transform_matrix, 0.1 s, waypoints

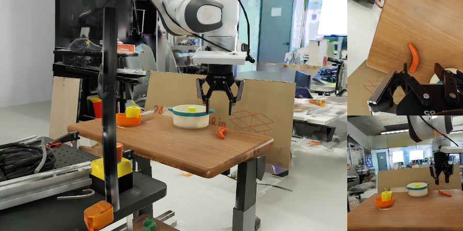R 632 -196 73, 0 1 -100, -48 88 1, 60. Camera -116 -754 273, 69 69 -23, 71 -71 0
matrix: -0.879 -0.476 -0.001 0.632 -0.476 0.879 0.007 -0.196 -0.003 0.006 -1.000 0.073; gripper: 0.060

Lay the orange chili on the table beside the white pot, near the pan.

matrix: -0.885 -0.466 0.003 0.636 -0.466 0.885 -0.001 -0.196 -0.002 -0.002 -1.000 0.050
